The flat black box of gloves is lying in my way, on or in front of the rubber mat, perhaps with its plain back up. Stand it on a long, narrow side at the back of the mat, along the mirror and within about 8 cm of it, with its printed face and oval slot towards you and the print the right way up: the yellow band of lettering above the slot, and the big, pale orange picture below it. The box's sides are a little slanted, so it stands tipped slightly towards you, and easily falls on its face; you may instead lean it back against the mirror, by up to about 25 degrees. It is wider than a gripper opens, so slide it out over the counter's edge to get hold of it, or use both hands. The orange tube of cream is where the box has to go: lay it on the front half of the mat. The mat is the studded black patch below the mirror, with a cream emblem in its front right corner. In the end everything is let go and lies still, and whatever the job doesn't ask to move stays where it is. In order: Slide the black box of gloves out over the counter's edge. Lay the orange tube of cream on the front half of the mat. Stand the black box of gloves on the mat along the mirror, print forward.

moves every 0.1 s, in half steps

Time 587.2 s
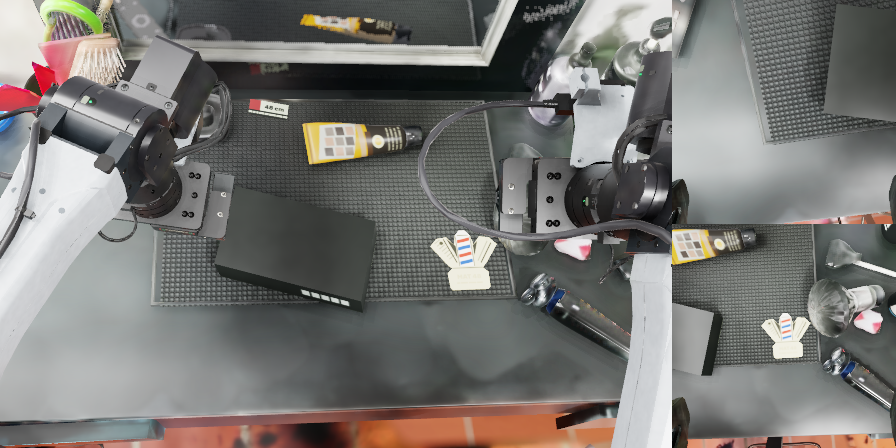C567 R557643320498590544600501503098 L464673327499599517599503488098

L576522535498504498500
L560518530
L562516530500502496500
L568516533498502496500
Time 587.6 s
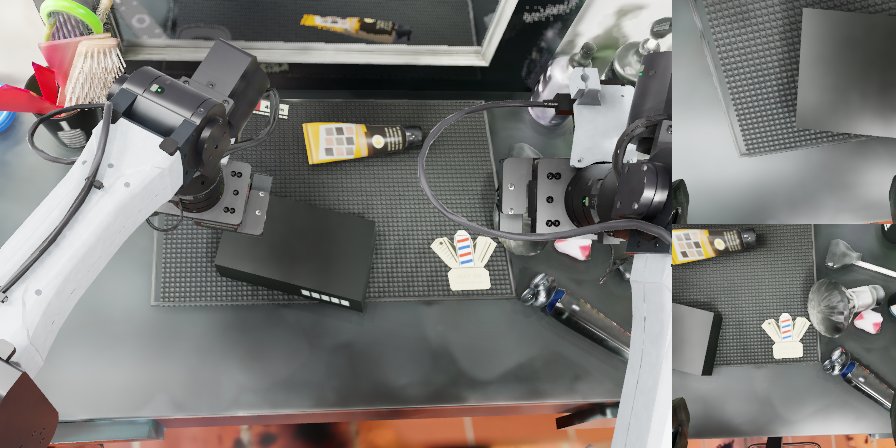C567 R557643320498590544600501503098 L473679330498599512599504486098

L582524534494506496500
L566522525494504496500
L567522521494504496500
L567516521494504494500
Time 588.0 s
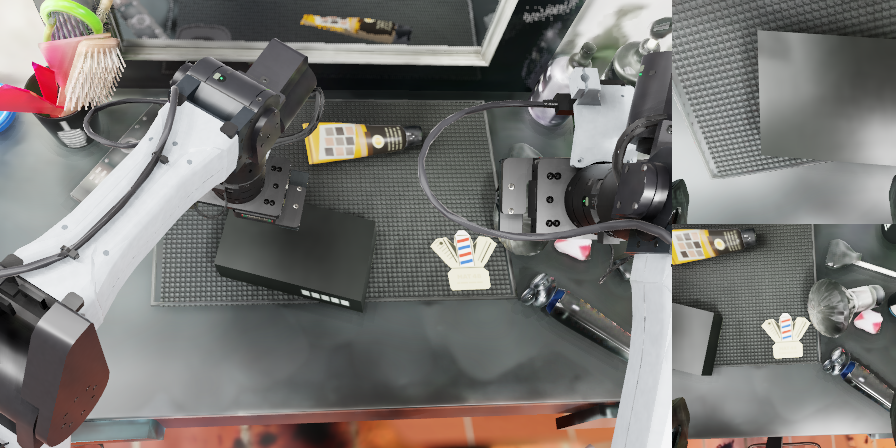C567 R557643320498590544600501503098 L483685334497600508598504483098

L571520521494504494500
L563520514492504493500
L549512511494502494500
L543504511496502494500
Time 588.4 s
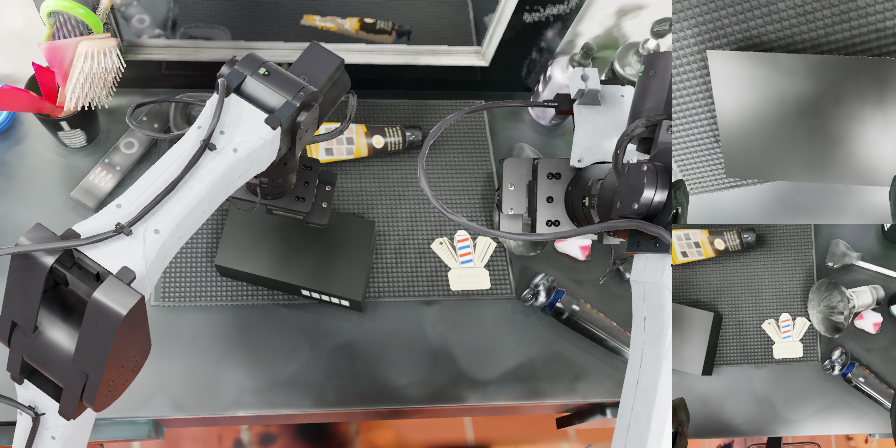C567 R557643320498590544600501503098 L490690336497600504598504481098

L539502511498502494500
L539502511498502494500
L536504506
L534502506498502496500
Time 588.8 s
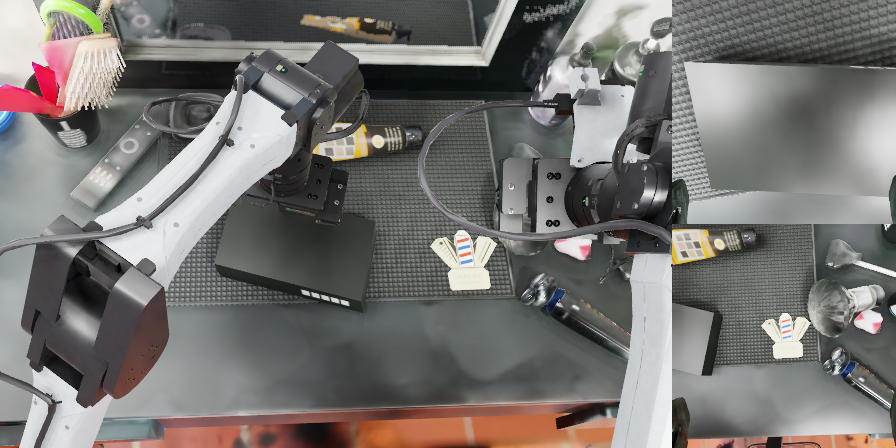C567 R557643320498590544600501503098 L493692337497600502598503481098

L532500506
L532502508498502494500
L530502506498502494500
L524498504
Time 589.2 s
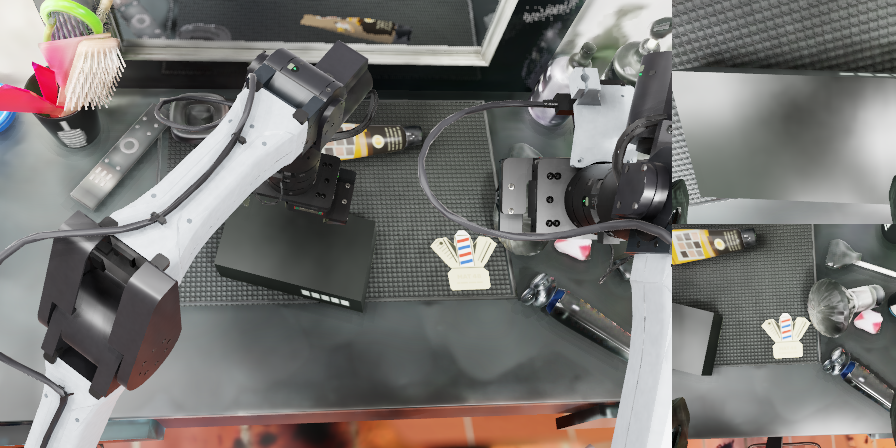C567 R557643320498590544600501503098 L496693338497600501598503480098

L522494502
L520492501
L518492503
L518494503
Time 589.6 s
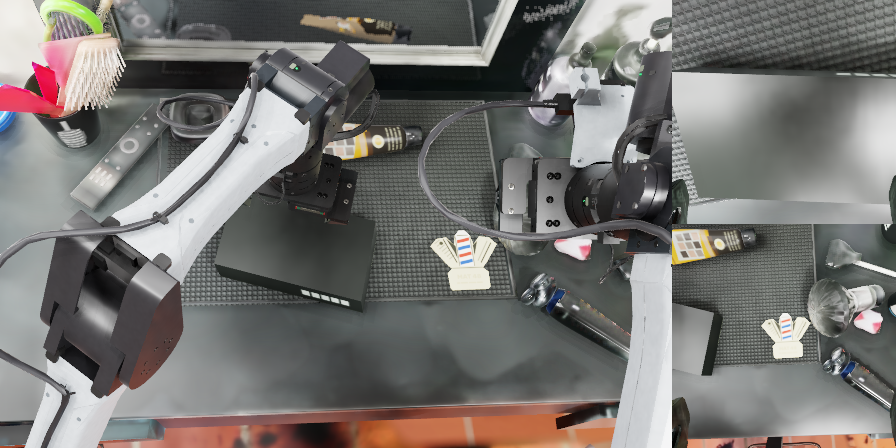C567 R557643320498590544600501503098 L496693338498600501598502480098

L518494503
L514496501
L508498499
hold
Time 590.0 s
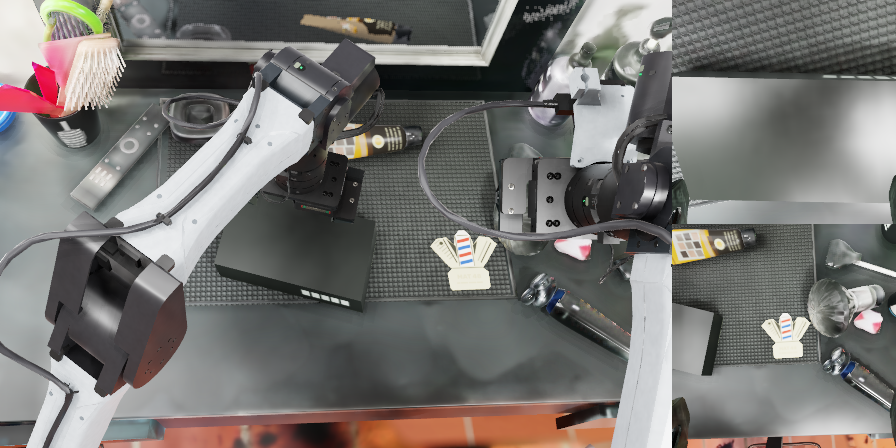C567 R557643320498590544600501503098 L498693338499600501598501479098

hold
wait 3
R493512512500490500500 L505514520504502500500
R486522523500480498500 L511528543510502499500
R478532535500470498500 L514544559512504499500
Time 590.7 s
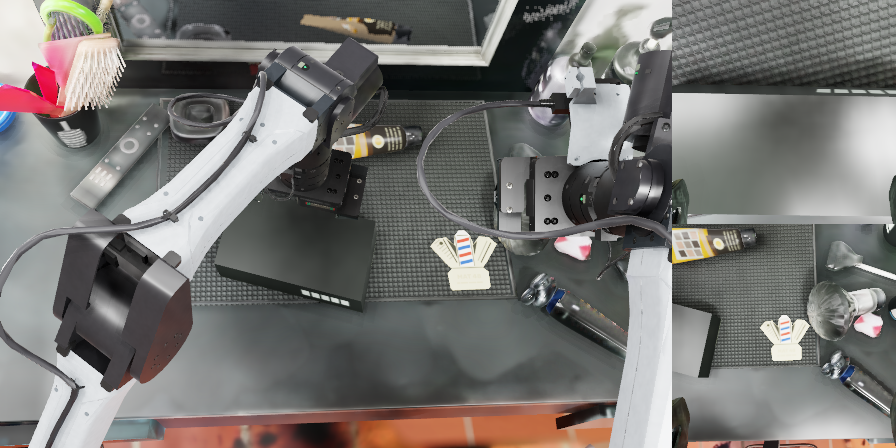C567 R557645322498590544600500506098 L500695341501600502598500479098

R473536538500462498500 L513552571516504499500
R467536538500458498500 L509550575516506499500
R461540543500450498494 L500554562516506501500
R455546549500444498494 L490560551514504503500
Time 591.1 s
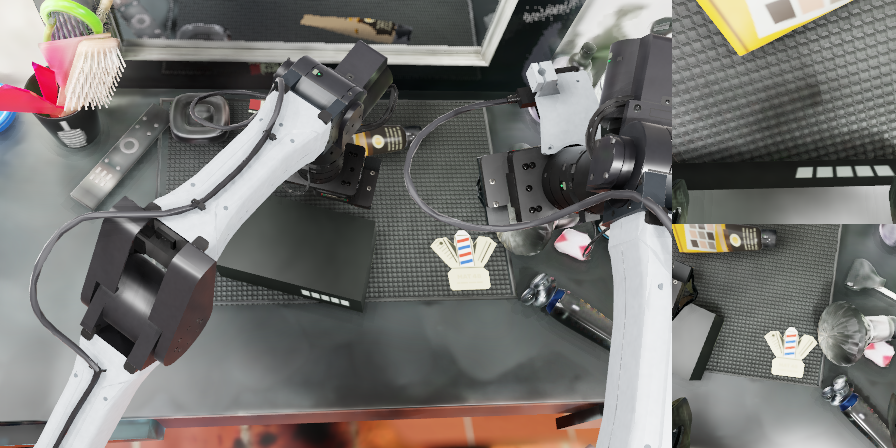C567 R554652328491590542597498524095 L506704350506599510597497476098

R452552553500440498494 L476560522508502505500
R452554553500438498500 L464568496499500510500
R450552553500436500500 L456550467495498512500
R450552553500436500500 L457516455499496508500
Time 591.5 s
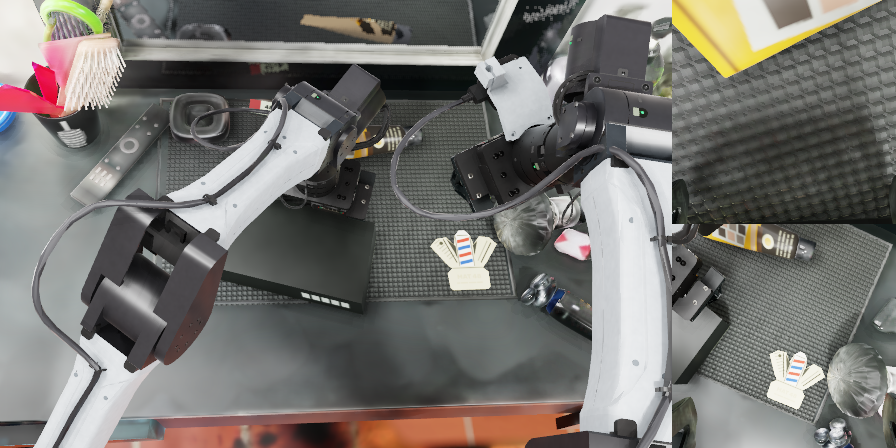C567 R549662337481591536587498550091 L504715349504599510597498476098

R450550553502436500495 L456490437500492506500
R450542557506436498495 L457480429498488504500
R450536561510436501495 L463480423498486504500
R449530565512436501500 L469482420498486504500
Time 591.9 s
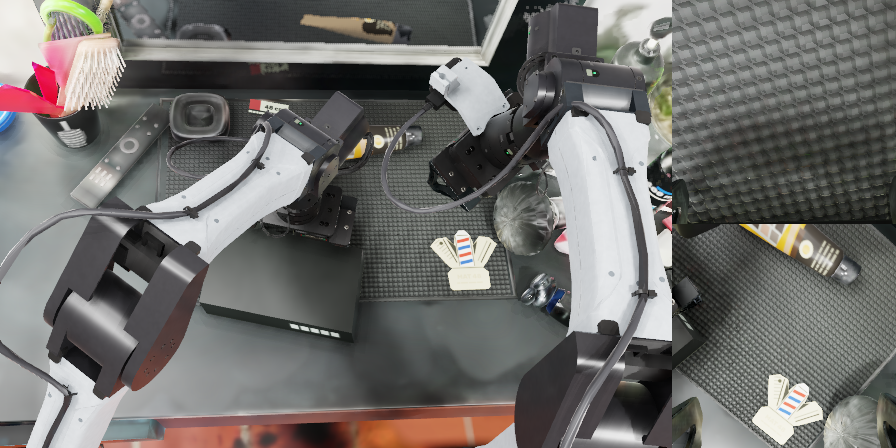C567 R543673345473593525569500573085 L499715338501600507598500481098

R451528565512436501495 L472484416498484502500
R451530567512436501500 L474486416498484502500
R451530567510436501500 L474486416498482502500
R451532565510436501500 L478488416498482500500
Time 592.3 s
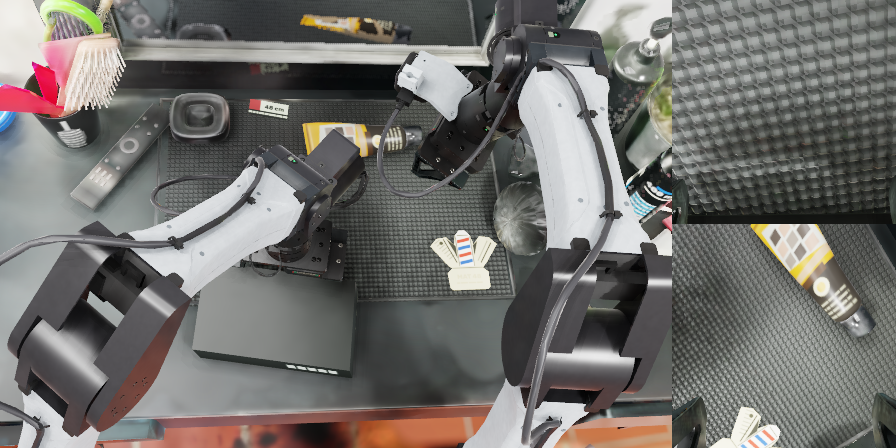C567 R539681353468593518548500588081 L496714327500600504599501487098

R452534563510436503495 L480488416496482500500
R452534561510438503495 L480488418496484500500
R463518544510452505500 L484488443500488498500
R465514540510456505500 L488492447500488498500
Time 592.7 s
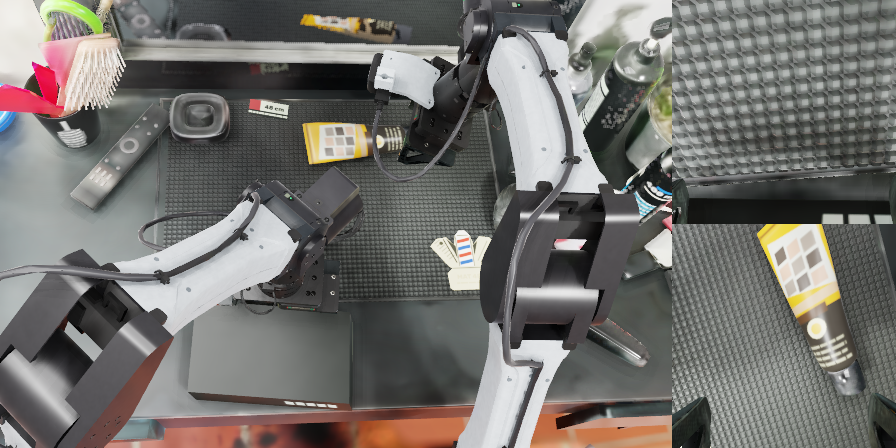C567 R533690363465593508521500598077 L493714315498600502600503495098

R467510538510460505500 L489494449500488498500
R465514540510462505500 L488494447498488498500
R468516530506468504500 L489496453498490498500
R472510524506474504495 L489496459498492498500
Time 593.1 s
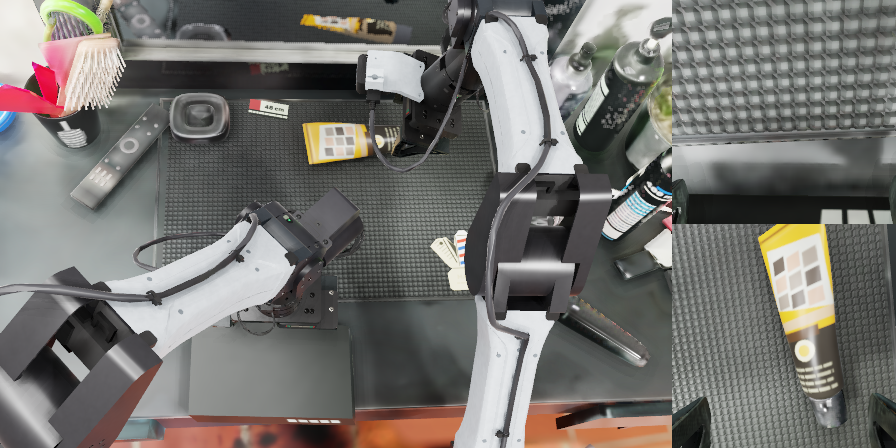C567 R531693367465593503506499600077 L492714309497600501600503499098

R476502522508478505495 L490498463498494498500
R479500521508482505500 L490498463498494498500
R479500519506484504500 L490498465498496496500
R479502517504484504500 L490498465
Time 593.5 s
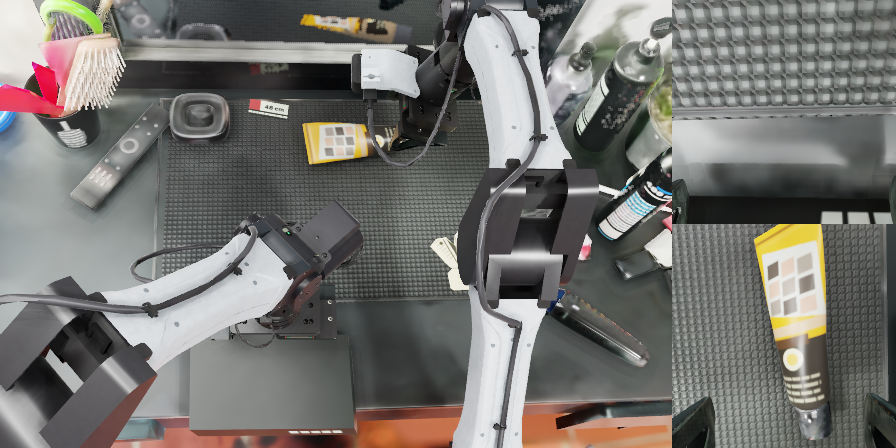C567 R529694369465594501498498600073 L492714305497600500600503502098

R479504517504484504500 L490498467496496498500
R479504515504486504500 L492498467
R481502513504488504500 L492498473
R483498509504492506500 L492496477
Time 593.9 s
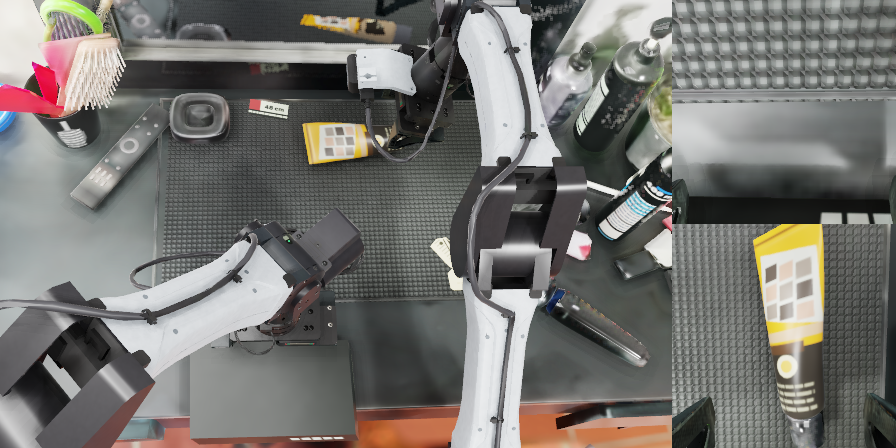C567 R529696371465594499494498600073 L492714304497600500600503504098

R485496507506494506500 L491496479
R486494505504494506500 L491494481
R486494503502494506500 L491494481
R486494503504496506500 L493494483
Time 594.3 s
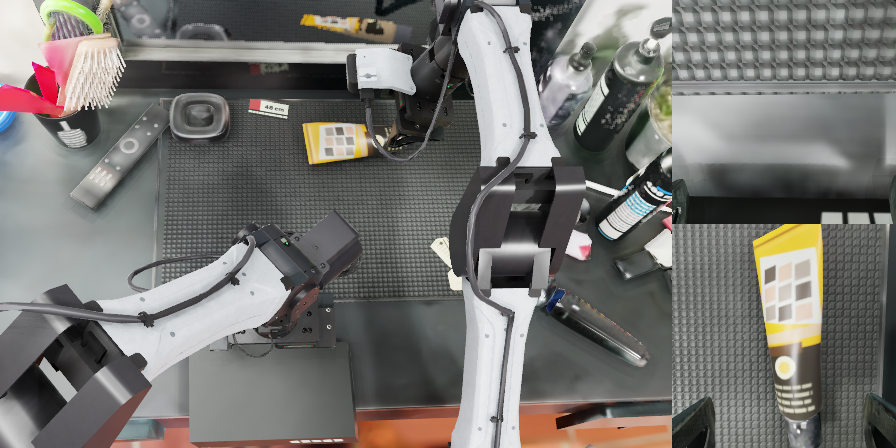C567 R528695371464593500493498600073 L492714303498600500600502504098

R488496505504496504500 L495496488
R490498499 L496498494
R494500500 L496498498
hold
